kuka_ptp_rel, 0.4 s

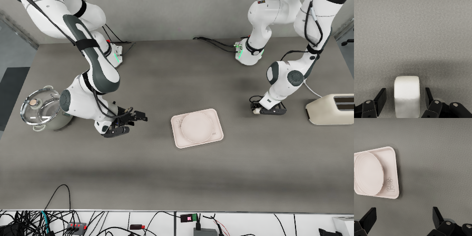R joints 20 19 2 -109 33 129 -4, 555 -187 211, -8 45 -89, 10 -89 -45, 88. L joints -5 12 5 -152 -1 164 3, 418 521 25, 0 1 -100, -5 -100 -1, 65. Camera 798 37 937, -34 -4 -94, 0 100 -5

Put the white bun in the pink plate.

R: GRIP(88.8)
L: PTP_REL {A1 0.11, A2 -0.16, A3 -0.10, A4 -0.08, A5 0.11, A6 -0.08, A7 -0.07}
L: GRIP(63.9)
